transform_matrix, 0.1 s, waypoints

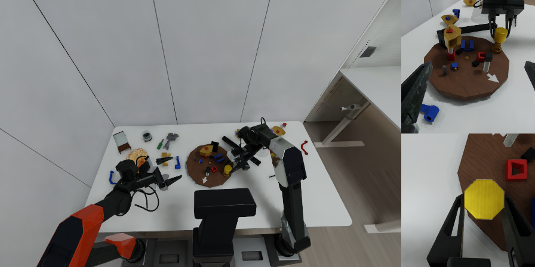R 290 -105 85, -30 66 -69, 90 44 2, 33. L 257 133 186, 44 -88 -18, -89 -45 1, 91. Camera -75 21 831, 62 0 -79, -3 -100 -2
right matrix: -0.316 0.900 -0.300 0.290 0.617 0.435 0.656 -0.105 0.721 0.022 -0.693 0.085; gripper: 0.033
left matrix: 0.090 -0.893 0.440 0.257 -0.160 -0.449 -0.879 0.133 0.983 0.009 -0.183 0.186; gripper: 0.091

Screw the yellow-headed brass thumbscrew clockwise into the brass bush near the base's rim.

right matrix: -0.318 0.901 -0.296 0.290 0.616 0.433 0.658 -0.105 0.721 0.027 -0.693 0.077; gripper: 0.000
left matrix: 0.090 -0.893 0.441 0.257 -0.157 -0.450 -0.879 0.133 0.984 0.010 -0.181 0.186; gripper: 0.092
